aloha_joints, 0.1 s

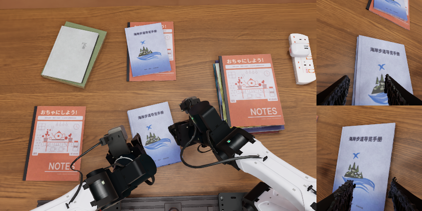R joints 38 73 34 -16 -11 27, 230 -32 94, 35 51 -78, 34 -85 -40, 41. L joints -63 53 18 -19 -41 -70, 198 113 92, 77 -9 -63, 19 -91 36, 42. Camera 32 35 897, 32 -1 -95, -3 -100 0
[-1.094, 0.928, 0.308, -0.337, -0.709, -1.217, 0.46, 0.671, 1.275, 0.594, -0.287, -0.194, 0.468, 0.46]

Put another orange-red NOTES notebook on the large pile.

[-1.059, 0.858, 0.280, -0.362, -0.684, -1.178, 0.71, 0.700, 1.298, 0.608, -0.276, -0.174, 0.494, 0.71]
